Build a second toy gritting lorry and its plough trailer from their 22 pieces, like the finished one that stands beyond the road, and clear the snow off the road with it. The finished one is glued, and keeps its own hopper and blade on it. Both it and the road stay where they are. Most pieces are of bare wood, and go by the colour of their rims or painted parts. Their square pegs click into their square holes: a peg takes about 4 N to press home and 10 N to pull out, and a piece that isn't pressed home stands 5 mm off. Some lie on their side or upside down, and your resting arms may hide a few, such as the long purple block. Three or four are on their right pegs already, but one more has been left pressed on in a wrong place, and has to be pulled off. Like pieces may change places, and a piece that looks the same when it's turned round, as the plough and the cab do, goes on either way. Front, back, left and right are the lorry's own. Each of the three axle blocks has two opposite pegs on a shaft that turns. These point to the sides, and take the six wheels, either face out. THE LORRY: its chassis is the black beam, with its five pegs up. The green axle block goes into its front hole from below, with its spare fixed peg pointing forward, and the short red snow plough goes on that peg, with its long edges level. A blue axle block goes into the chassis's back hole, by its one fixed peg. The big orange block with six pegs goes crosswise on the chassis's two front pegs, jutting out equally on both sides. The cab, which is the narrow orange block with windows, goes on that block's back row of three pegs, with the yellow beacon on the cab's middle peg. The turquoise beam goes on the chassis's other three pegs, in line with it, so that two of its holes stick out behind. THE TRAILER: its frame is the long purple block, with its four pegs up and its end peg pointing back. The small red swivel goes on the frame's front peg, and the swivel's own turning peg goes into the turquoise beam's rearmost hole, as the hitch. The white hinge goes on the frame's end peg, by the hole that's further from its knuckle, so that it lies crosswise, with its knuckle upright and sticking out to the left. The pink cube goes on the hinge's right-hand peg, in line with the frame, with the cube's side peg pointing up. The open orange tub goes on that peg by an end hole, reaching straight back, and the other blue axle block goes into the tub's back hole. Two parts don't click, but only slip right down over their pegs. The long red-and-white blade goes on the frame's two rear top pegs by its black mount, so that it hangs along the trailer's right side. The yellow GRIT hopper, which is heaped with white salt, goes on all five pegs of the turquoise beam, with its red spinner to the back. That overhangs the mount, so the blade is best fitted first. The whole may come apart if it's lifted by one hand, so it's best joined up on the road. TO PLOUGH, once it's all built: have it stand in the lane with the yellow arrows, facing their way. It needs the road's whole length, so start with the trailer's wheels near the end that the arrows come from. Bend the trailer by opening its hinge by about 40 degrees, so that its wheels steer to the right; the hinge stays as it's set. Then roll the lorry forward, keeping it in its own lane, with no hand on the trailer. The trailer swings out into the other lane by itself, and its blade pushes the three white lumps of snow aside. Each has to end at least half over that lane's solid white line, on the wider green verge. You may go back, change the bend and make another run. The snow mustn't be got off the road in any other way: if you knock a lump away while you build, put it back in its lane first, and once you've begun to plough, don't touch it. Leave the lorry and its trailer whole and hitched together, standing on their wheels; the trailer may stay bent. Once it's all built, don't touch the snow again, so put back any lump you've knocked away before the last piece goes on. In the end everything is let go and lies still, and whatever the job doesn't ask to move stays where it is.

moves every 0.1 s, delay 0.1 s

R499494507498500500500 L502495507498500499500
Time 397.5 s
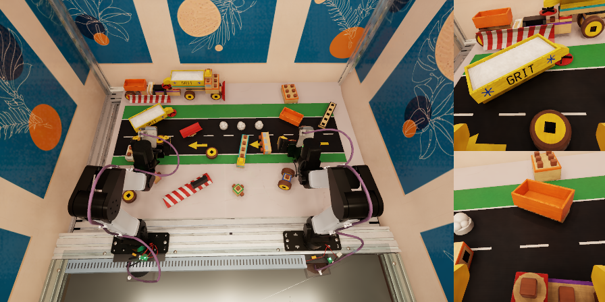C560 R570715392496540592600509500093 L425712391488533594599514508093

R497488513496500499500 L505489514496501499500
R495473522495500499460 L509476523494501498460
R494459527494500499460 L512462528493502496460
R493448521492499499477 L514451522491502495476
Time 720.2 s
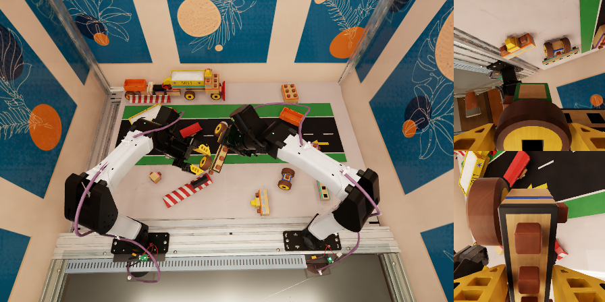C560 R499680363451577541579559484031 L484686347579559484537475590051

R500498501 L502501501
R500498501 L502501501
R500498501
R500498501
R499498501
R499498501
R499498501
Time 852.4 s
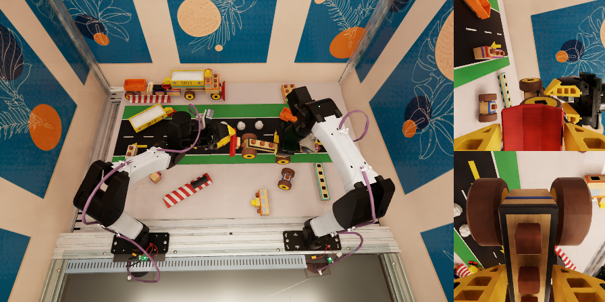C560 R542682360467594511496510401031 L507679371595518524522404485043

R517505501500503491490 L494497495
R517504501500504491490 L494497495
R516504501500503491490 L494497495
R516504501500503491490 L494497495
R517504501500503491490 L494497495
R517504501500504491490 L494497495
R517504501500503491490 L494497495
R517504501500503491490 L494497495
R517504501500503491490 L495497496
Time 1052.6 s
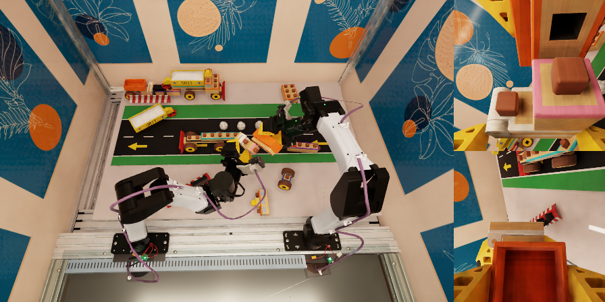C560 R530676366418557505556582490051 L514683364530493595554583489063

R490502479489496504490 L504481501503503493490
R489502476487495504490 L504479501504503492490
R490501478487494504490 L504479501504503492490
R491501481486492503490 L505479501504503493490
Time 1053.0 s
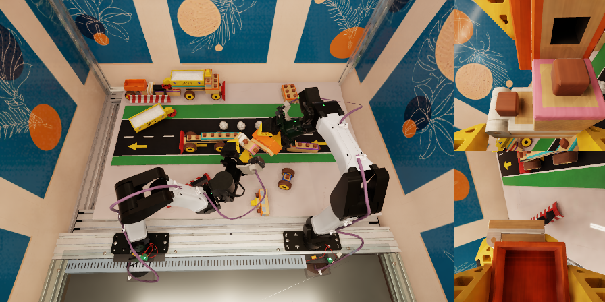C560 R529677366417556504555583489051 L514683364530493595555583489063

R490500479489493502490 L504479501504503493490
R490500477491494500490 L504479501504503493490
R491502476492497502490 L504480501504503493490
R491503476491500504490 L504480501504503493490
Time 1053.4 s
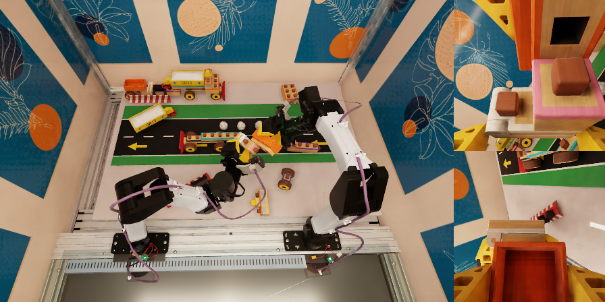C560 R529676366417556504556582489051 L515683364530492595556582489063

R492503478489499505490 L504480501504503493490
R492504480485497507490 L504480501504503493490
R493503486488496505490 L503484501503502495490
R494502490491496503490 L502487501502502496490
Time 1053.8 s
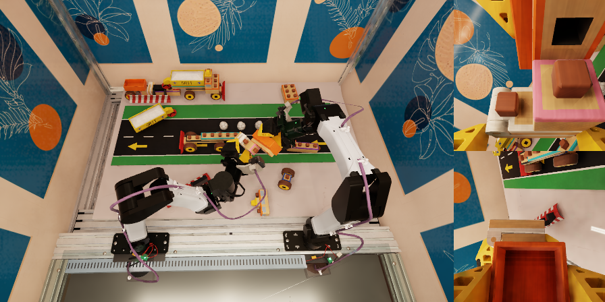C560 R530676365417556507555583489051 L515683364531492595556582489063

R495501492493496502490 L502489500502501497490
R495501495495496502490 L501491500502501498490
R496500497496496501490 L501493500
R497500500498497501490 L500495500501500499490
R498499503500497501490 L500497500501500500490
R499499504 L499499500
R499499504
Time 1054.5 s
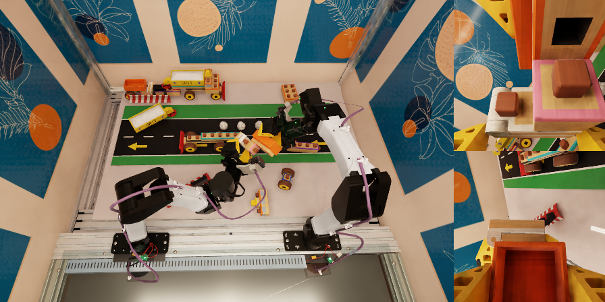C560 R530676365417556506555583489051 L515682364531492595556582489063

R499499504
R499499504
R499499504
R499500503
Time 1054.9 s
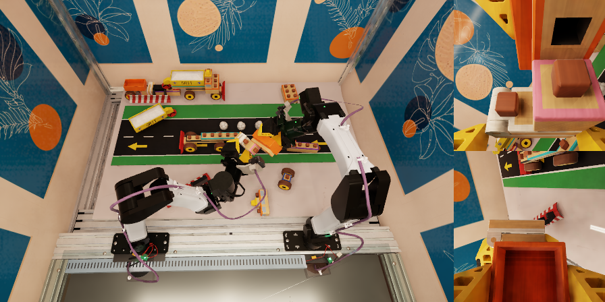C560 R530676366417556505556582489051 L515682364531492595556582489063

hold
hold
hold
hold
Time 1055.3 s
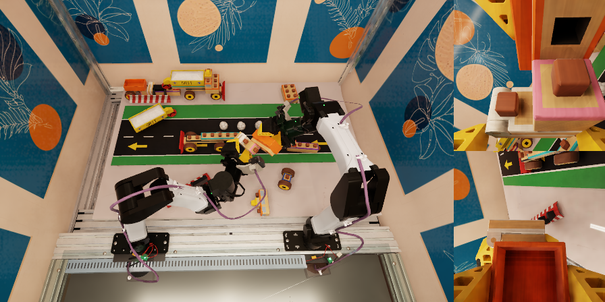C560 R529676366417556504555583490051 L515682364530492595555583489063

hold
hold
hold
hold
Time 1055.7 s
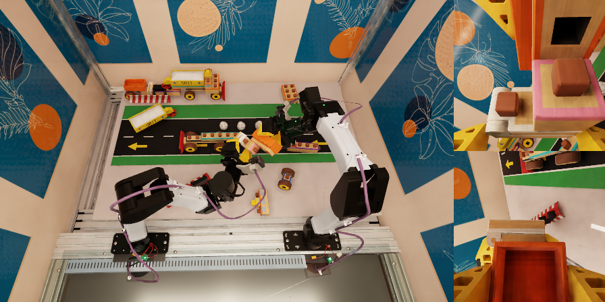C560 R529676366417555504555583490051 L514682364530492595555583490063

hold
L500500499499500500531
L500500499499500500531
L500500499499500500526
L500503499
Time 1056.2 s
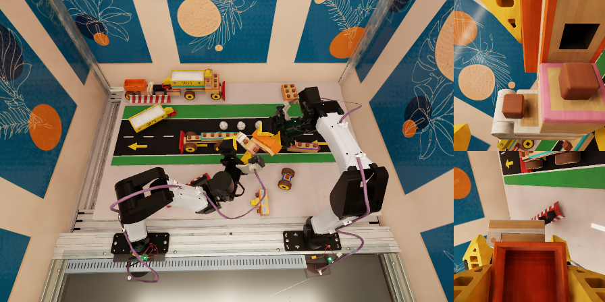C560 R529676366417555503555583490051 L514681364530490595557582490092

R500498499 L500504500
R500498499 L501505500
L501505500498500503500
L501505500498500503500
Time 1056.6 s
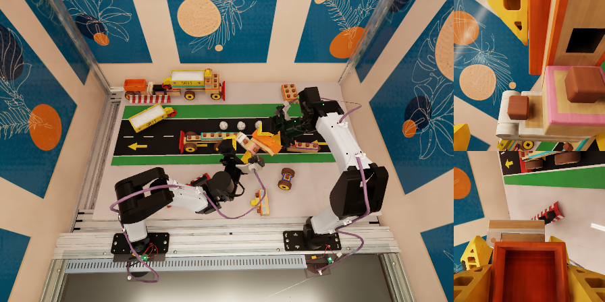C560 R529676366417555503555583490051 L514681364530490595557581491092

L501505500498500503500
L499506494498500503500
L498506489498500503500
L494508484498500503500
L492508479498499503500
L489505475498498503500
L486501474499497502500
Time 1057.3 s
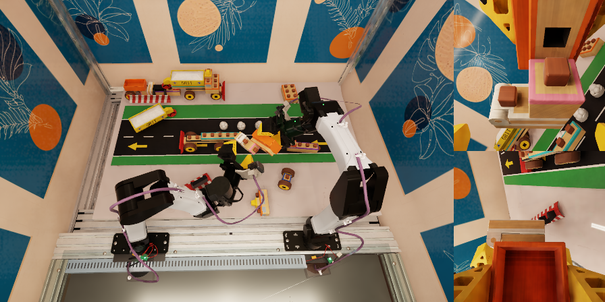C560 R529676366417555503555583490051 L515683358534490593556582488092

L487501476498497500500
L489504480497497500500
R504492499504502500490 L498511484494501496500
R508485498507503500490 L505517486491505492500
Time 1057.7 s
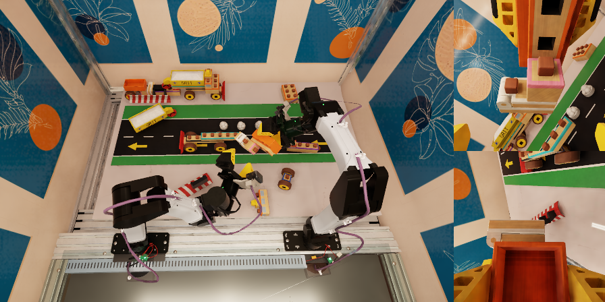C560 R529676366417555504554583489051 L514683350537490592558580485092

R514475496511505501490 L511521487488508488500
R518469495514507501490 L515527486486510488500
R523466494515509500490 L519532484484513489500
R523465491516509500490 L521539483483514492500
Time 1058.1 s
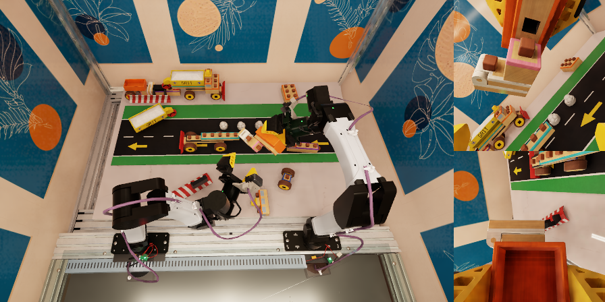C560 R533666363416552515553585498051 L517684347543490590571565473092

R517477495511507500490 L517540487486511498500
R516480494510506499490 L517544486484511500500
R516481494510507499490 L517547484483512500500
R516480493511507499490 L519549480480513499500
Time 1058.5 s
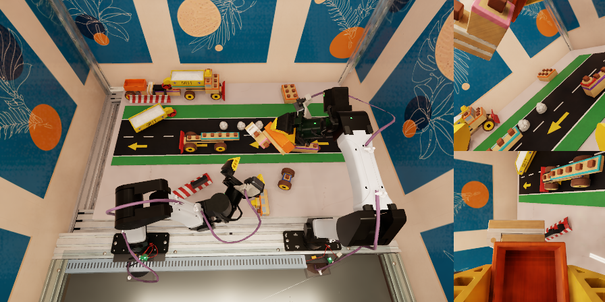C560 R538657360417549528552585505051 L522688343552493585575550458092

R515478490512507499490 L519553478479514499500
R512484492509505499490 L517554477478513499500
R510490496506505499490 L515554477477513499500
R508497501503503499490 L513553477476512499500
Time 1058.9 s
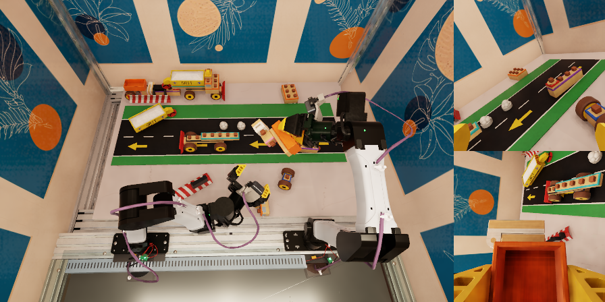C560 R541650356419545538553584513051 L528695338563501577573533440092

R506499502502503499490 L511551479477510501500
R505500503 L507547482481508503500
R504500502 L505545484483506505500
R504501503 L502542486485505506500
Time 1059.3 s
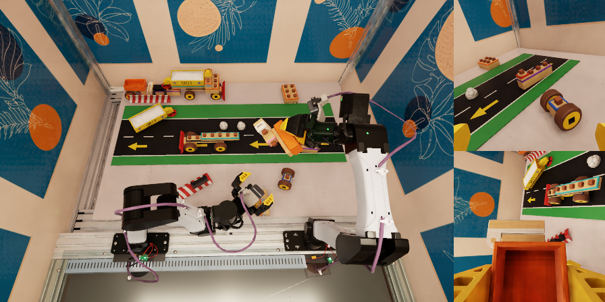C560 R542649355420545539553584513051 L531701333571507570569515429092

R504501504 L501540487487504507500
R504502504 L500539488489503508500
R504502504 L499538490490503509500
R504502504 L498538490491503510500
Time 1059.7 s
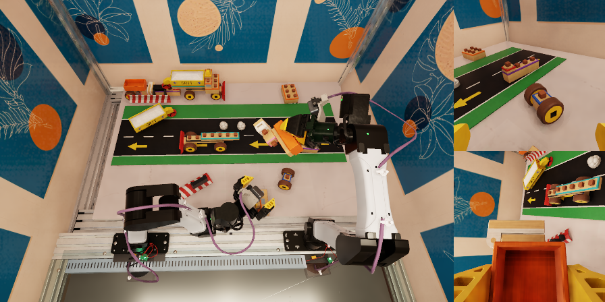C560 R542649355420545539553584513051 L533704330575510566566505425092

R504501504 L497537491491502510500
R504501504 L497538490491502510500
R503501503 L496536492492502511500
R503501503 L495534493494501512500
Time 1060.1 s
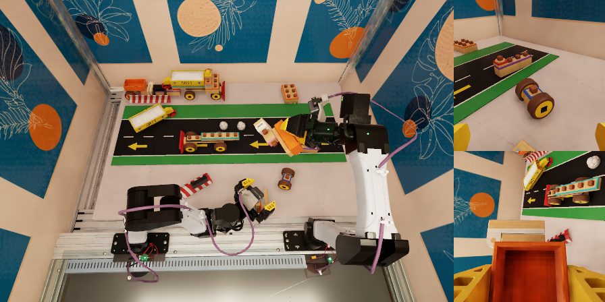C560 R542649355420545539553584513051 L534705329577512563564499423092

R503501503 L494532495496500512500
R503501503 L494530496497500512500
R503502503 L494529496498500512500
R503501503 L494530496498500512500
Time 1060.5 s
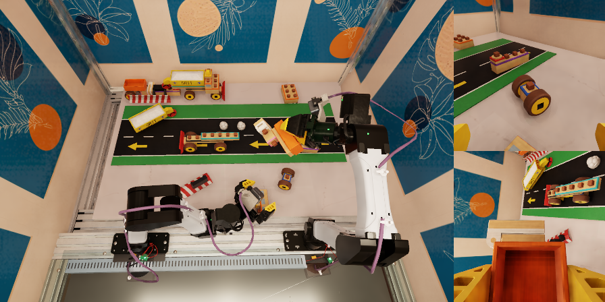C560 R542649355420545540553584513051 L534706328577513563563498423092

R503501503 L494530497498500512500
R502501503 L494529497498500512500
R502501503 L494529497498500512500
R502501503 L493529497498499512500
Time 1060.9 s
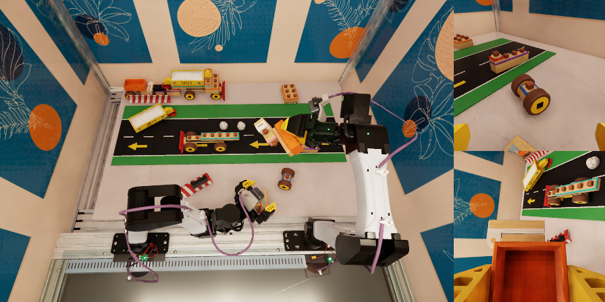C560 R543649355420545540553584513051 L534706328577513562563498422092

R502501503 L493528497498499512500
R502501503 L493528497498499512500
R502501503 L493528497498499512500
R502501503 L493528497498499512500
R502501503 L493528497498499512500
R502501502 L493527498498499511500
R501501502 L494522500499499509500
R501501502 L496515501499499507500
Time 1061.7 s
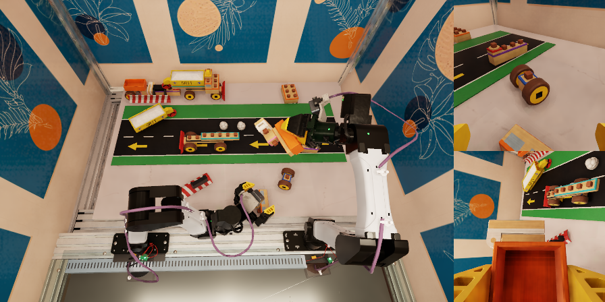C560 R543649356420545540554584512051 L533711327577519561563501422092

R500501502 L497509501500499505500
L497507501500499504500
L498506501500499503500
L498506501500499503500
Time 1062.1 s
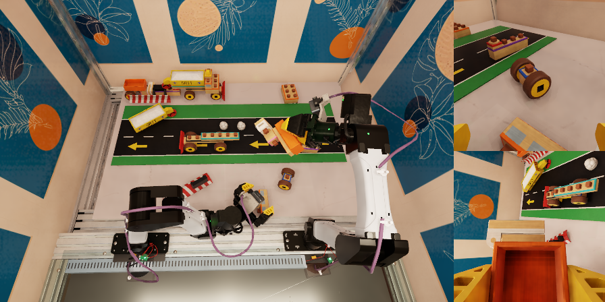C560 R543650356421546541554583512051 L533712327576520561563501422092

L498506501500499503500
L498506501500499503500
L498506501500499503500
R500509503505497496490 L498506500499499503500
R501517506509494493490 L499506500498499502500
R501526507513490489490 L499504500
R501530508516488486490
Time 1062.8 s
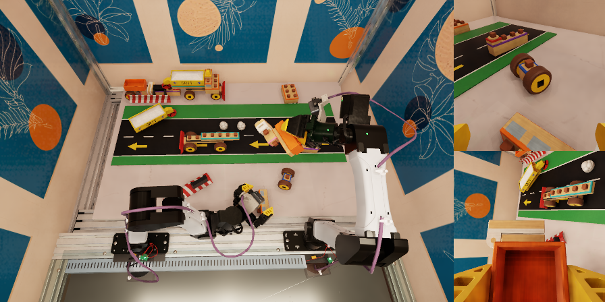C560 R543653357422547540557580517051 L533714327576523561563502422092

R500532508518486484490
R500534508519484484490
R499536508519483484490
R500537508518483484490
